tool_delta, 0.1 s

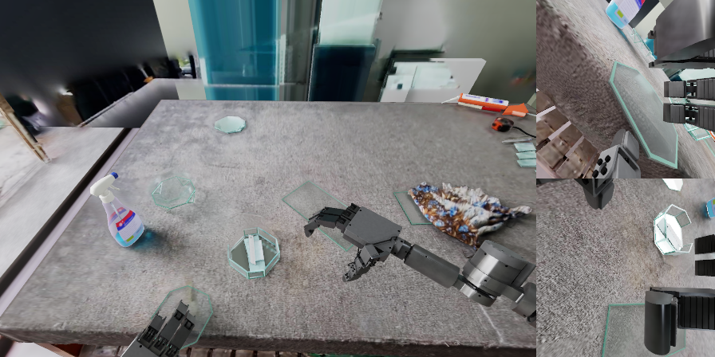R 173 600 351, -37 93 -8, 34 5 -94, 122, tips -60 -28 152, -100 -166 147, -76 -187 143, -6 -90 65. L -235 722 199, 9 79 60, 23 -61 76, 49, tips -59 81 130, -64 135 124, -42 160 129, -11 105 32. Base. Camera 730, -1 69 72, 100 1 0

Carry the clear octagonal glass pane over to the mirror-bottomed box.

R500500500500500500502t500499500i500500500m500500500r500500500 L500499499500503495505i499501500m499501500r500500500 B500500500
